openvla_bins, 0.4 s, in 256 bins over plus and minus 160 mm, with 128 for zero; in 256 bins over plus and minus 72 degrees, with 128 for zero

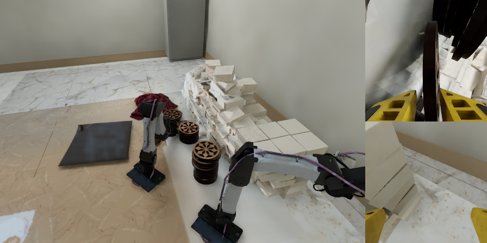R 557 206 756, 54 4 84, 76 40 -51, 94. L -40 38 1420, 45 -19 88, -11 -98 -15, 24. Camera 919, -1 -80 -60

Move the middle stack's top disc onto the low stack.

128 128 128 128 128 128 255 128 124 128 128 128 128 29
